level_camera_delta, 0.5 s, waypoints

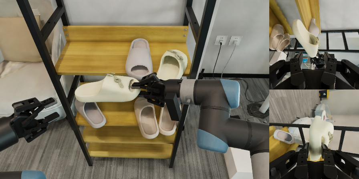R 7 496 472, -87 33 38, -31 -94 12, 27. L -240 456 357, 70 17 70, 13 -99 11, 51. Camera 1401, -1 72 69, 100 1 0

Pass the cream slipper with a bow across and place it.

R435503547520574523473 L473498499501469499499
